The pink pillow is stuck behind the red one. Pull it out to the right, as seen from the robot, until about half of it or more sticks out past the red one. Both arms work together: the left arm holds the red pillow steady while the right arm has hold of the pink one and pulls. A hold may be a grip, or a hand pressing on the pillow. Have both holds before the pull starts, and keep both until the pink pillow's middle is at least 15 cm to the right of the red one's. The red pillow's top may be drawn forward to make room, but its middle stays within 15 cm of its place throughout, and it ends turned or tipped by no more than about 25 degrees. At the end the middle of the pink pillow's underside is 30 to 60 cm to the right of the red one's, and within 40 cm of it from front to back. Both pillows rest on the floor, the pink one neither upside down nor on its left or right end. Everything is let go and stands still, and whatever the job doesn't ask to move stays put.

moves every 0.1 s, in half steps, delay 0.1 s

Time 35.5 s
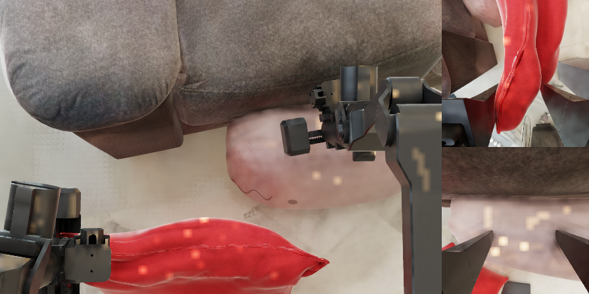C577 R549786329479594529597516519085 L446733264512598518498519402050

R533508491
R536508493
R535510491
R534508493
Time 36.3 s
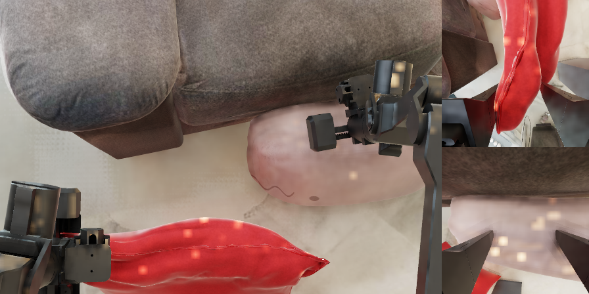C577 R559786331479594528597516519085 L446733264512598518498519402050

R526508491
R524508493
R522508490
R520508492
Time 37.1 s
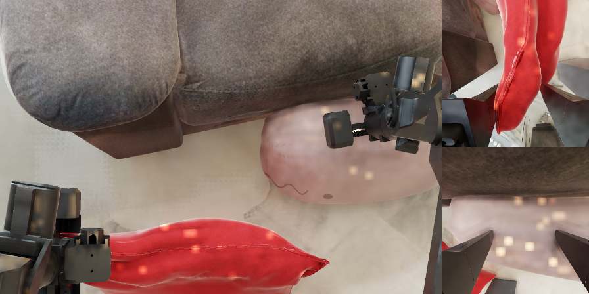C577 R566786332479594528597516519085 L446733264512598518498519402050

R515508489
R514508491
R514508491
R512508490
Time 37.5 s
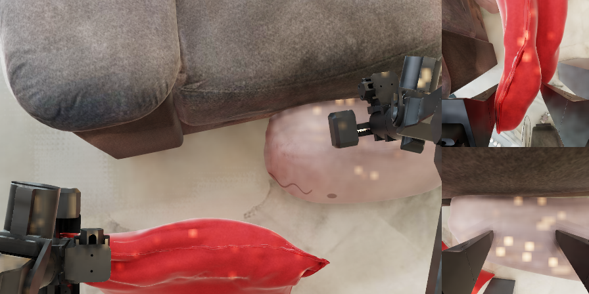C577 R568786332479594528597516519085 L446733264512598518498519402050

R512508490
R512508490
R512508490
R512508492
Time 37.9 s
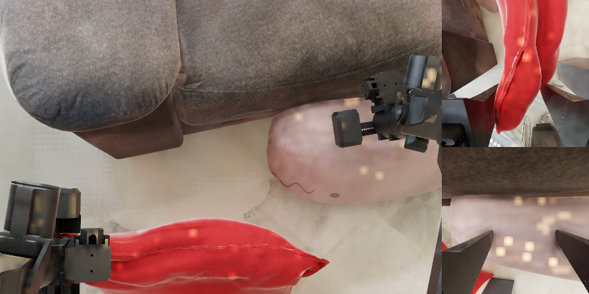C577 R570786333479594528597516519085 L446733264512598518498519402050

R512508492
R510508490
R509508488
R506508491
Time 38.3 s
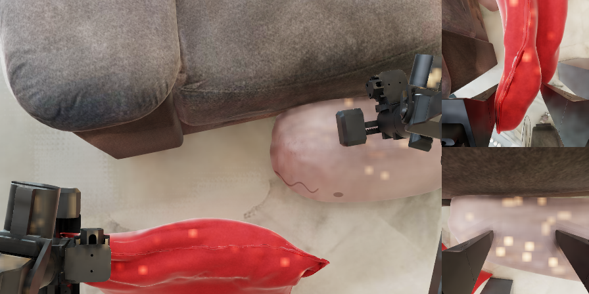C577 R572786333479594528597516519085 L446733264512598518498519402050

R504508491
R503508488
R500500500500500500500
R500500500
R500500498
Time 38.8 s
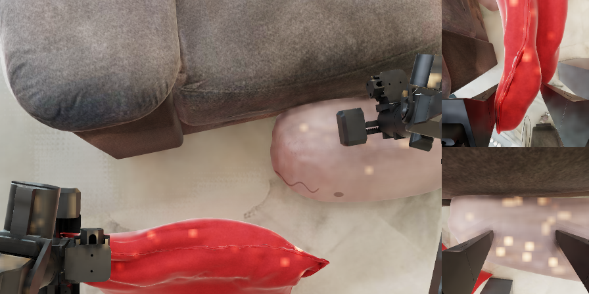C577 R572786333479594528597516519085 L446733264512598518498519402050

R501500494
R502500492
R498502491
R500504492
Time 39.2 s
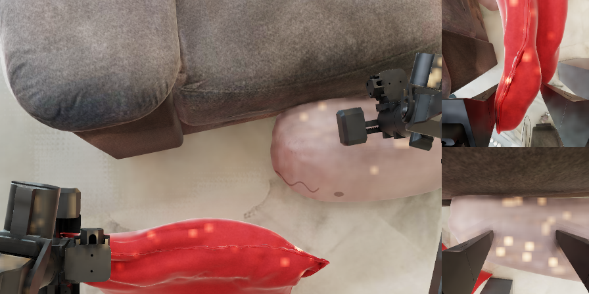C577 R572785333479594528597516519085 L446733264512598518498519402050

R498504491
R501502494
R501504494
R501504496
R499504496
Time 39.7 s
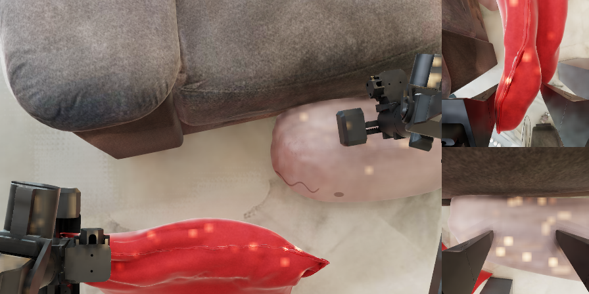C577 R572785333479594528597516519085 L446733264512598518498519402050

R501502494
R501502494
R501504494
R501504494
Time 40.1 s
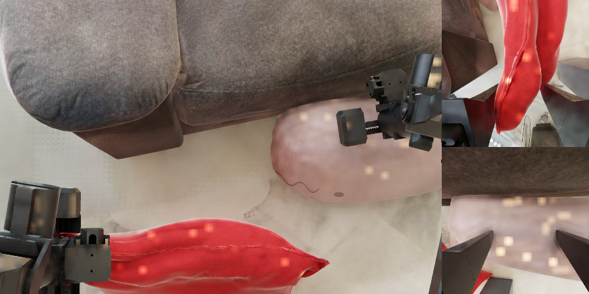C577 R572785333480594528597516519085 L446733264512598518498519402050

R501502496
R501494496 L499500512
R499488496 L501504523498500502500
R499486494 L502504529496500499500
R500482500 L500504529
R498480500 L498504526496500501500
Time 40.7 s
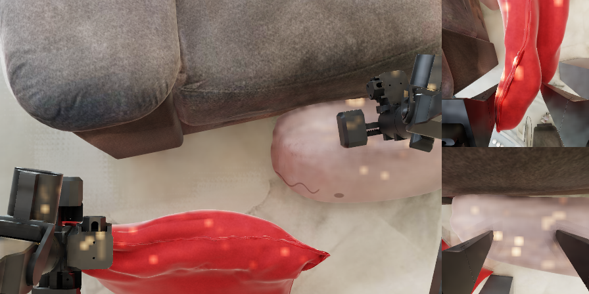C577 R572783332480594527597515519086 L446734269512598516498517401050

R498484500 L500502527
R500482498 L500502527496500501500
R505478495 L500502529
R507472497 L500504531496500499500
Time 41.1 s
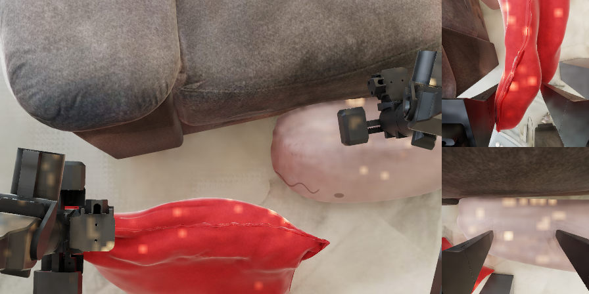C577 R572779332480594527597515518086 L446735274512598513498514401050

R507472497 L501504533
R505474495 L500504531496500499500
R507476497 L500502527
R507476495 L499504524496500501500
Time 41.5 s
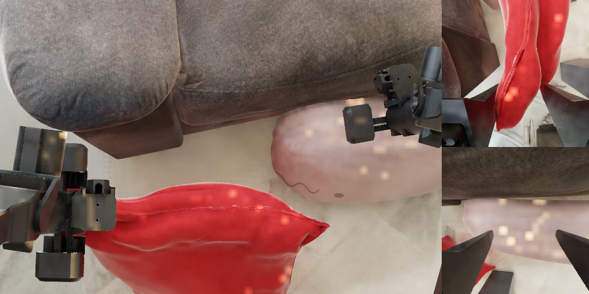C577 R573774331480594527597515518086 L447736280513598511498511401050

R511474494 L499504524
R509472494 L498504526496500501500
R511472494 L499506524
R511474494 L497506526
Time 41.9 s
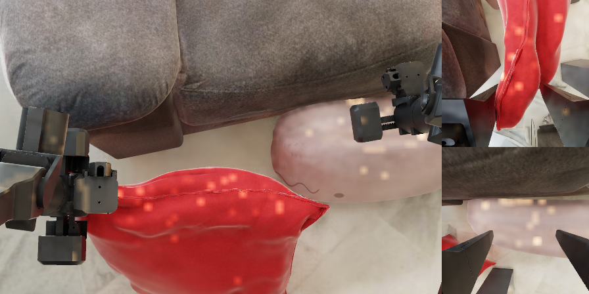C577 R575769330480594527597515518086 L447736285513599508498509400050

R509476494 L497506522498500502500
R508478493 L498506518
R505486497 L498506510
R506486499 L496506509498500502500
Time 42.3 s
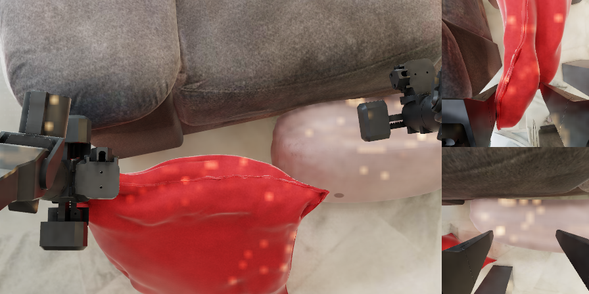C577 R577765330480594527597515518086 L447737289513599507498508400050

R507486495 L497506514
R507484495 L497504514496500501500
R505486497 L496506511
R505488497 L496508509
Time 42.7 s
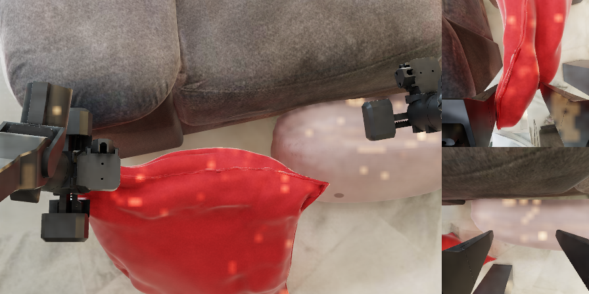C577 R578762329480594527597515518086 L447738292513599506499506400050

R505488497 L496506507
R505488497 L496506507
R503490497 L496506509
R504490499 L496506507498500502500
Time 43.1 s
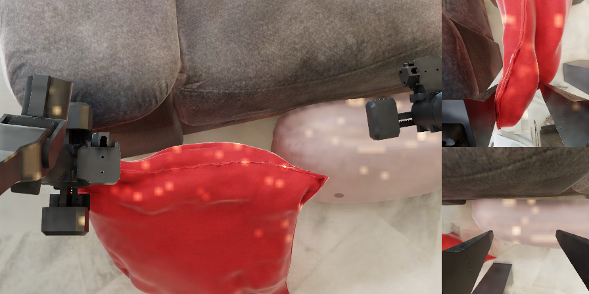C577 R579760329480594527597515518086 L447738294514599505499506400050

R503492497 L499506506
R503490497 L497506505
R503492497 L497504505
R502492498 L496504507
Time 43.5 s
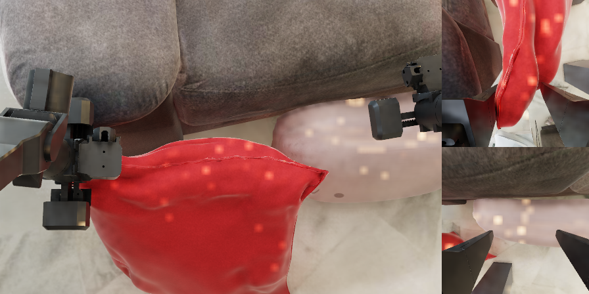C577 R580758329480594527597515518086 L448738295514599505499505400050

R502490498 L495508505498500502500
R502488498 L497506505
R505490497 L497506505
R505492497 L495508503498500502500
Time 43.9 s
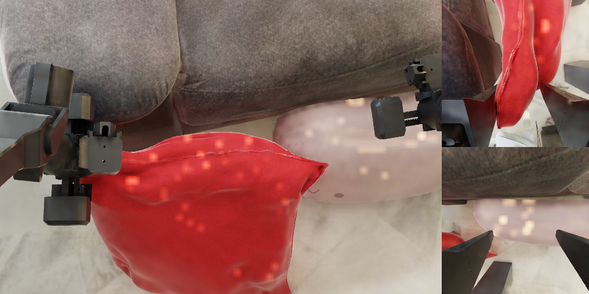C577 R580757328480594527597515518086 L448739297514599504499504400050

R502494498 L496506501
L494506499
L495506497
L495506497
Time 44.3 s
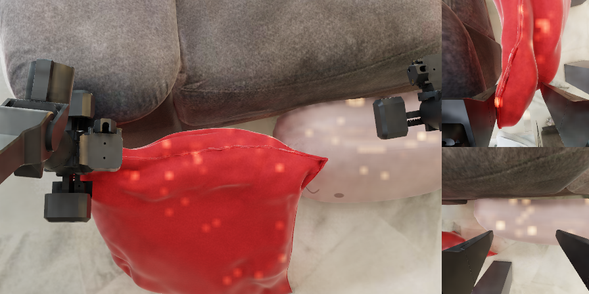C577 R581756328480594527597515518086 L448739298514599504499504400050

L497506497
L495506497
L495506495
L495506497
L495508495
L495506497
L495506497498502502516
L497506495498502502516
L495506495498500502509
L497504495
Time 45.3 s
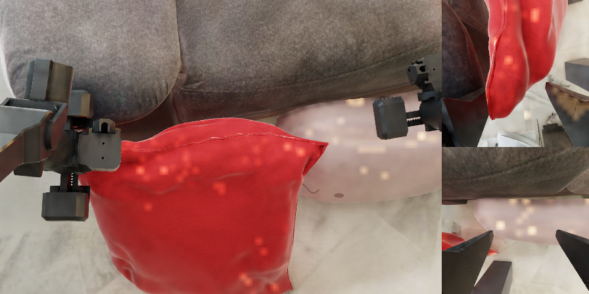C577 R581756328480594527597515518086 L447740298512599504498504400065

hold
hold
hold
L498494498500500500512
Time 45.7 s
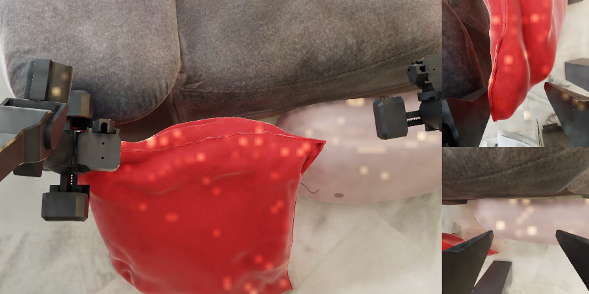C577 R581756328480594527597515518086 L447740298513599503498504400065

L500484500500500502512
L501462506500500500509
L499444512
L500426508
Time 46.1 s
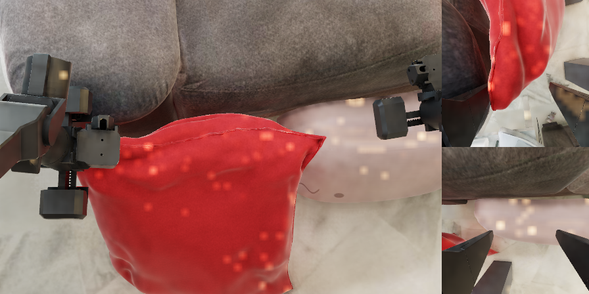C577 R581756328480594527597515518086 L447733299513599503498504400079

L500414502
L500404500
L500400500
L500440500
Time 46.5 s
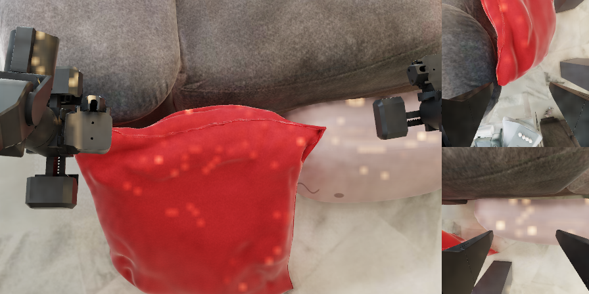C577 R581756328480594527597515518086 L447715300513599503498503400079

L502480500
hold
hold
hold
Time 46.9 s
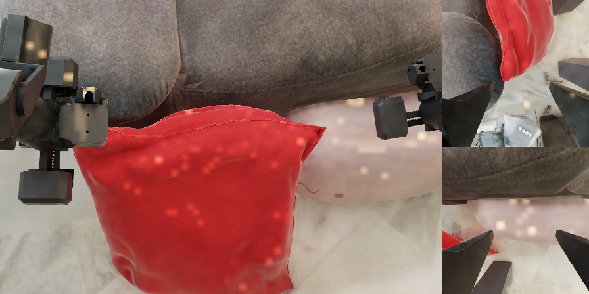C577 R581756328480594527597515518086 L447712300513599503498504400079

hold
hold
hold
hold
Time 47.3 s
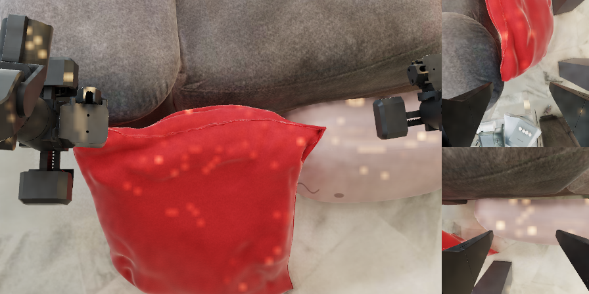C577 R581756328480594527597515518086 L447713300513599503498504400079

hold
hold
hold
hold
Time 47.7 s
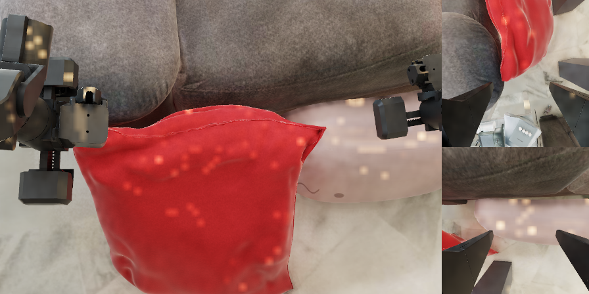C577 R581756328480594527597515518086 L447713300513599503498504400079

hold
hold
hold
hold
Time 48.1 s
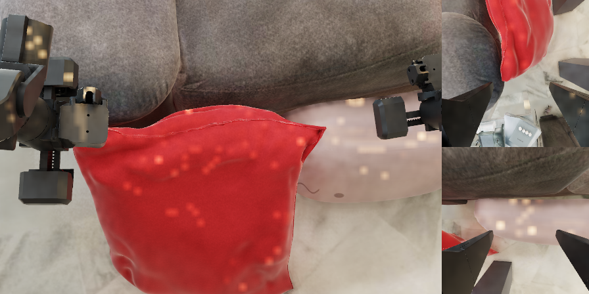C577 R581756328480594527597515518086 L447713300513599503498504400079

done
